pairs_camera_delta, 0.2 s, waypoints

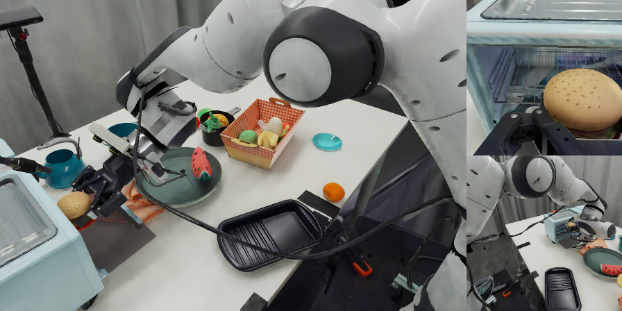R -336 123 665, -64 69 -34, -74 -41 54, 62. Camera 642, 0 -79 -61

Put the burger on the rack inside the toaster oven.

position x=-36 y=+18 z=-15 rotation rx=+0.6 ry=+1.3 rz=+0.8 grip=-40
